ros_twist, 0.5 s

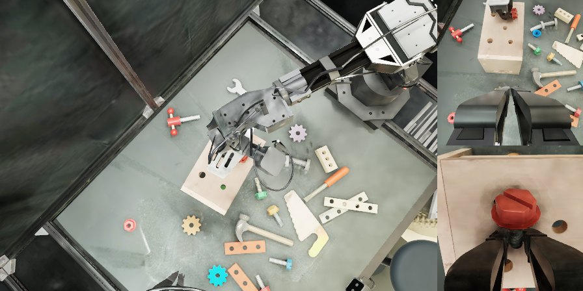R 161 -39 141, -13 -2 -99, -24 97 1, 10. L 75 210 306, 18 -65 -74, -96 -27 1, 0. Camera 115 62 807, 12 -13 -98, -74 -67 0

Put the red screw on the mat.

right_twist: {linear: {x: 0.001, y: 0.000, z: 0.090}, angular: {x: -0.01, y: -0.01, z: -0.01}}
right_gripper: {position: 0.000}
left_twist: {linear: {x: 0.000, y: 0.000, z: 0.000}, angular: {x: 0.00, y: 0.00, z: 0.00}}
left_gripper: {position: 0.000}
